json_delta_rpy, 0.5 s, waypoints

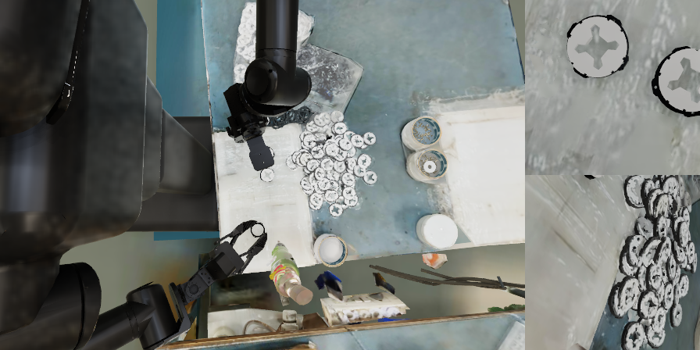R 229 -200 25, 66 56 -50, 64 -77 -1, 37. L 205 67 22, -1 0 -100, -94 -34 1, 35. Camera 245 -121 837, 0 9 -100, 100 0 0

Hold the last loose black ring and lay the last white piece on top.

{"right": {"position": {"x": -31.1, "y": 135.3, "z": 18.8}, "rotation": {"roll": 0.0, "pitch": -0.4, "yaw": 3.3}, "grip": 0.27}, "left": {"position": {"x": 2.3, "y": -34.2, "z": 41.6}, "rotation": {"roll": 0.2, "pitch": -0.4, "yaw": 14.7}, "grip": 0.26}}
